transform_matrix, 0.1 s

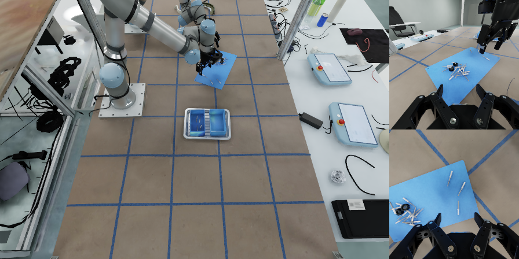R 492 -172 44, 0 0 -100, -67 -74 0, 89. L 553 41 32, 35 -75 -56, -90 -43 1, 88. Camera 419 -1112 993, 0 48 -88, 100 -1 0
right matrix: 0.743 -0.669 -0.001 0.492 -0.669 -0.743 -0.001 -0.172 0.000 0.001 -1.000 0.044; gripper: 0.089
left matrix: 0.246 -0.903 0.353 0.553 -0.503 -0.430 -0.750 0.041 0.829 0.006 -0.560 0.032; gripper: 0.088

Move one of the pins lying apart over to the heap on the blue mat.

right matrix: 0.735 -0.678 0.000 0.488 -0.678 -0.735 -0.001 -0.170 0.001 0.000 -1.000 0.037
left matrix: 0.245 -0.903 0.354 0.553 -0.503 -0.430 -0.749 0.041 0.829 0.006 -0.560 0.032; gripper: 0.089
